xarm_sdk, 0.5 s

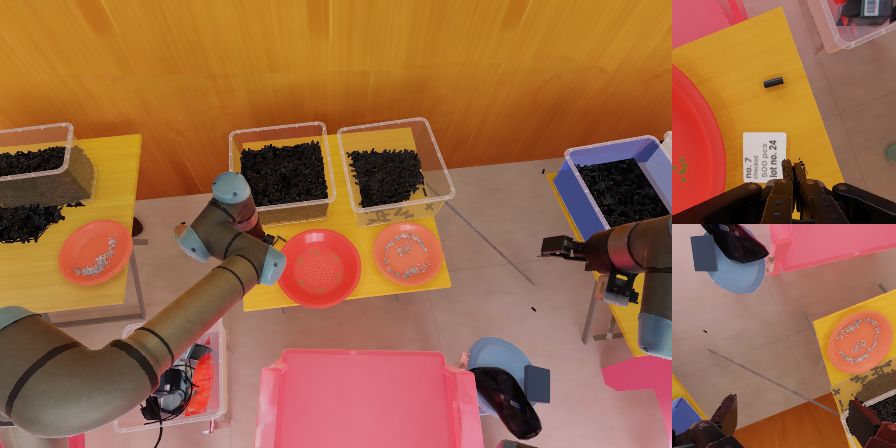R 420 -439 371, 32 4 -95, 30 94 14, 88. L 630 223 64, 0 -1 -100, 32 95 -1, 4. Camera 123 31 1129, 47 -3 -88, -7 -100 0
right.set_servo_cartesian([420.1, -439.0, 371.1, 171.4, 16.8, 159.8])
right.set_gripper_position(850)
left.set_servo_cartesian([629.9, 222.9, 63.7, -179.7, 0.3, 161.3])
left.set_gripper_position(39)

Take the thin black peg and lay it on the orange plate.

right.set_servo_cartesian([491.0, -308.3, 297.6, 166.9, -6.5, 131.8])
left.set_servo_cartesian([612.2, 95.0, 87.6, -178.5, 6.6, 117.5])
left.set_gripper_position(1)
